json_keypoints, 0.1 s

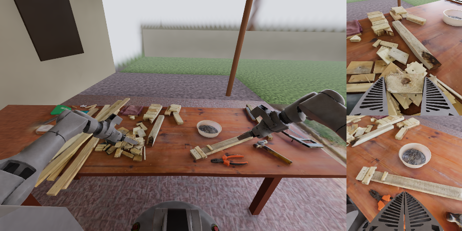R 364 -338 131, 45 36 -82, 62 -78 0, 0. L 436 294 44, 55 -38 -74, -58 -82 0, 100. Base. Camera -236 24 615, 86 0 -51, 1 -100 1
{"right": {"points": [309.7, -381.6, 228.4, 357.7, -330.5, 130.5, 370.2, -346.1, 130.5]}, "left": {"points": [370.2, 340.1, 133.6, 401.6, 245.1, 44.4, 470.4, 342.9, 44.5]}, "base": [0.0, 0.0, 0.000]}

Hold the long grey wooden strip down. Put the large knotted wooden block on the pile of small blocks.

{"right": {"points": [309.8, -381.5, 228.5, 357.8, -330.4, 130.6, 370.3, -346.0, 130.6]}, "left": {"points": [370.5, 338.8, 133.4, 396.0, 235.3, 44.3, 476.7, 349.7, 44.5]}}
